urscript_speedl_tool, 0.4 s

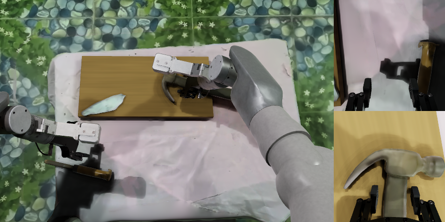R 49 1140 362, -37 91 21, 25 -12 96, 43. L -208 1098 187, 47 88 -4, -10 1 -99, 49. Camera 1180, 0 97 24, 100 0 0

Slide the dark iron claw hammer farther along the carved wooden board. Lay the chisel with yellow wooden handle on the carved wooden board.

speedl(in_tool([0.000, 0.000, 0.000, 0.00, 0.00, 0.00]), a=5) # right
rq_move(95) # right
speedl(in_tool([-0.019, 0.126, -0.022, -0.11, -0.05, 0.19]), a=5) # left
rq_move(79) # left
